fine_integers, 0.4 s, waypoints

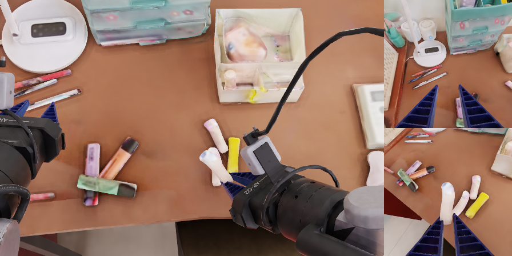R 330 -66 90, 53 53 -66, 55 -81 -21, 17. L 438 207 224, 80 -15 -58, -19 -98 0, 37. Camera 141 16 873, 34 -4 -94, -11 -99 0
33011,-6580,9006,-24502,-6263,-9921,1689,43777,20743,22388,27082,-2603,13952,3683

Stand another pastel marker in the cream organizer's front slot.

37155,-8142,12433,-24303,3530,-7315,1168,43776,20749,22386,27085,-2585,13940,3582
